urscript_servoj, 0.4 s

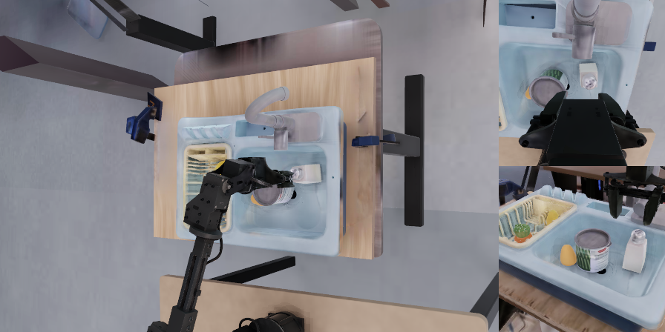R joints -16 9 -5 0 84 -19, 328 -95 145, -1 -1 -100, 3 -100 1, 41. Camera 326 -515 820, 4 58 -82, -3 -82 -58
servoj([-0.2849, 0.1497, -0.0818, -0.0045, 1.4656, -0.3291])
rq_move(49)

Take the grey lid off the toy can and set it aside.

servoj([-0.1370, 0.0679, 0.0836, -0.0127, 1.3899, -0.1560])
rq_move(46)
